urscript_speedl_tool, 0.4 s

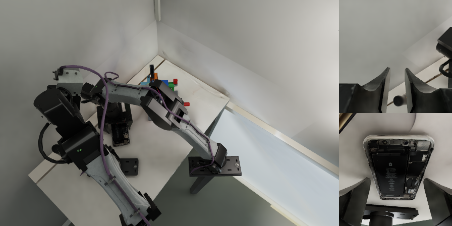R -216 821 358, -1 100 1, 97 0 23, 86. L -332 530 315, -55 30 78, 79 51 35, 23. Camera 837, 1 88 47, 100 -1 0

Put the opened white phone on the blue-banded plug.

speedl(in_tool([0.000, 0.001, 0.003, 0.00, 0.00, 0.00]), a=5) # right
rq_move(0) # right
speedl(in_tool([0.000, 0.000, 0.000, 0.00, 0.00, 0.00]), a=5) # left
rq_move(186) # left
